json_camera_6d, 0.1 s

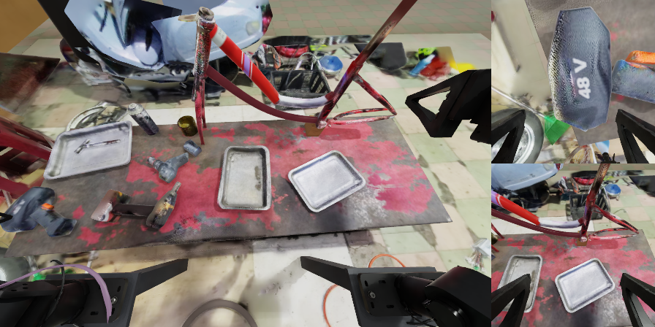R 287 -89 218, -1 -46 89, 100 -2 1, 90. L -829 167 510, 0 21 98, 97 23 -5, 90. Camera 641, 1 -44 -90
{"right": {"position": [0.287, -0.089, 0.218], "rotation": [-0.011, -0.886, -0.463, 1.000, -0.016, 0.005], "gripper": 0.090}, "left": {"position": [-0.829, 0.167, 0.510], "rotation": [0.234, -0.949, 0.210, 0.972, 0.230, -0.046], "gripper": 0.090}}

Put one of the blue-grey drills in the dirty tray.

{"right": {"position": [0.287, -0.089, 0.218], "rotation": [-0.011, -0.886, -0.463, 1.000, -0.016, 0.005], "gripper": 0.090}, "left": {"position": [-0.821, 0.173, 0.512], "rotation": [0.222, -0.953, 0.207, 0.974, 0.207, -0.094], "gripper": 0.090}}
